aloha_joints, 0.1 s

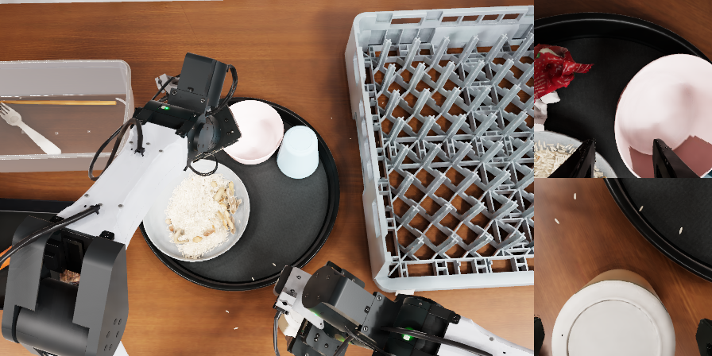R joints 61 63 30 -28 -1 -2, 122 -20 71, 22 44 -87, 89 -46 -1, 93. L joints -18 104 74 -34 -2 -41, 412 123 99, 42 -11 -90, 34 -90 27, 35. Camera 24 43 888, 36 -1 -93, -2 -100 0
[-0.312, 1.810, 1.286, -0.599, -0.036, -0.714, 0.38, 1.064, 1.101, 0.530, -0.494, -0.020, -0.030, 0.99]

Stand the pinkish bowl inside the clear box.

[-0.309, 1.860, 1.273, -0.565, -0.032, -0.710, 0.38, 1.062, 1.098, 0.526, -0.498, -0.012, -0.026, 1.00]
